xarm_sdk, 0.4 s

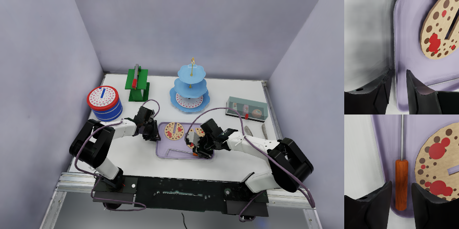R 181 -98 35, 6 50 -86, 99 -12 0, 31. L 258 136 21, 36 -39 -85, 3 -90 43, 23. Camera -194 35 921, 56 3 -83, 6 -100 1
right.set_servo_cartesian([180.6, -97.6, 35.4, 179.8, -30.2, 83.2])
right.set_gripper_position(284)
left.set_servo_cartesian([258.4, 136.5, 21.0, 153.0, -18.3, 10.8])
left.set_gripper_position(212)

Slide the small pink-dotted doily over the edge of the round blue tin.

right.set_servo_cartesian([180.7, -102.2, 57.1, 180.0, -29.5, 83.1])
right.set_gripper_position(289)
left.set_servo_cartesian([256.1, 145.7, 36.9, 153.9, -18.4, 10.3])
left.set_gripper_position(218)
